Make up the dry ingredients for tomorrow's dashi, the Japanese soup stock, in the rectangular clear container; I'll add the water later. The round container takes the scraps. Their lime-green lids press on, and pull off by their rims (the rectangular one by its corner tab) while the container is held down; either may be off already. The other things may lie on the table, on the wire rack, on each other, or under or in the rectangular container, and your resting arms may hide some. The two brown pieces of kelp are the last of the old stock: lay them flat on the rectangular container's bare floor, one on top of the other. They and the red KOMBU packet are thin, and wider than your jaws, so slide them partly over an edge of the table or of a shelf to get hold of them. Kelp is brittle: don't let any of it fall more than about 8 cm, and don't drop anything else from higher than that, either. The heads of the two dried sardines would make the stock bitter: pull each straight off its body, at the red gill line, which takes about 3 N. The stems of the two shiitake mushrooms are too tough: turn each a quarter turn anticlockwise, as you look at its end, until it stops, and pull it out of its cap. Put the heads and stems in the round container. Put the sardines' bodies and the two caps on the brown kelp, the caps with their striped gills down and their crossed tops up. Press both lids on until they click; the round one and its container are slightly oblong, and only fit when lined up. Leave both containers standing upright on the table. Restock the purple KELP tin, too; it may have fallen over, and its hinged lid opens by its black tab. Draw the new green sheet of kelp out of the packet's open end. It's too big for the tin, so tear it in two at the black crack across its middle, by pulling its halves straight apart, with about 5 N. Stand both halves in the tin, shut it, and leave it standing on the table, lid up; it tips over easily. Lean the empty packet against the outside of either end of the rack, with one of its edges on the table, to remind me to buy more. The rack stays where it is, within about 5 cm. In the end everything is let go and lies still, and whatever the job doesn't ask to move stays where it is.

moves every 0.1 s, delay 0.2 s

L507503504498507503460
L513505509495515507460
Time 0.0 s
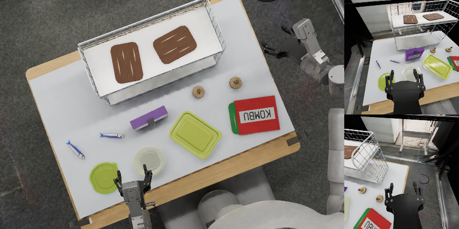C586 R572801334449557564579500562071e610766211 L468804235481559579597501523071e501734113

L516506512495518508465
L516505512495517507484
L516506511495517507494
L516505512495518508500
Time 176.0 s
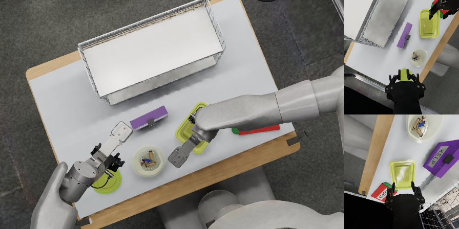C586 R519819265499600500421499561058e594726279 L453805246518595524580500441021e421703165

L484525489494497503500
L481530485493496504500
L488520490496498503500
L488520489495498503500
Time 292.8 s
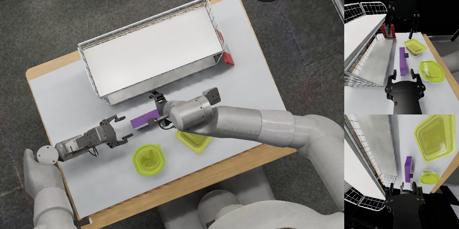C586 R485800278467594513534525409070e583752256 L462820267581547536541500409052e436732198

L498494499
L498494499
L498494500
L499495500
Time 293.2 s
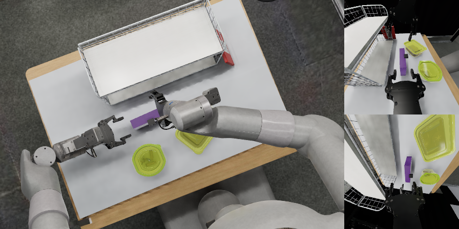C586 R485800278467594513534525409070e583752256 L461818266581547536541500409052e434730197

L500498500
hold
hold
hold
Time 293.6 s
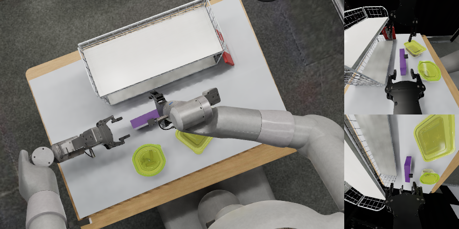C586 R485800278467594513534525409070e583752256 L460816266581547536541500409052e433728196

hold
hold
hold
hold
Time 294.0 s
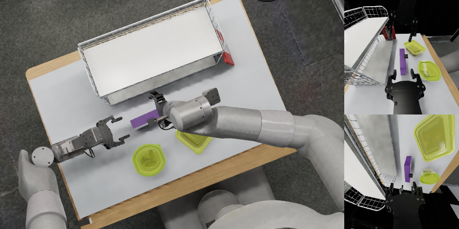C586 R485800278467594513534524409070e583752256 L460816266581547536541500409052e433728196

hold
hold
hold
hold
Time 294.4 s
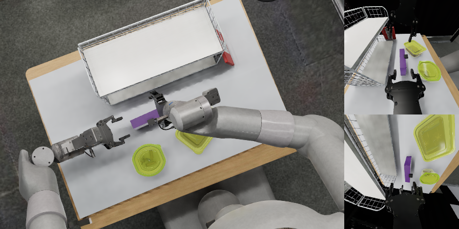C586 R485800278467594513534524409070e583752256 L460816266581547536541500409052e433728196

hold
hold
hold
hold
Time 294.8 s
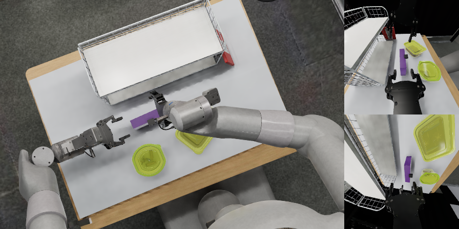C586 R485800278467594513534524409070e583752256 L460816266581546536541500409052e433728196

done
